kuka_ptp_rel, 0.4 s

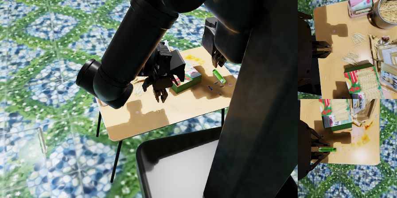R joints -12 -22 23 -81 -96 72 -69, 349 -182 66, 1 1 -100, 1 -100 -1, 18. L joints -3 32 -39 -100 105 56 75, 245 136 61, 1 0 -100, -11 -99 0, 13. Camera -457 447 835, 66 -25 -71, -36 -93 0

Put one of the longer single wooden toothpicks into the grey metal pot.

R: PTP_REL {A1 18.46, A2 -6.60, A3 -4.00, A4 -23.17, A5 -2.04, A6 -6.08, A7 3.87}
R: GRIP(13.2)
L: PTP_REL {A1 -0.46, A2 -1.01, A3 0.06, A4 6.00, A5 -2.19, A6 -6.99, A7 -4.18}
L: GRIP(11.7)
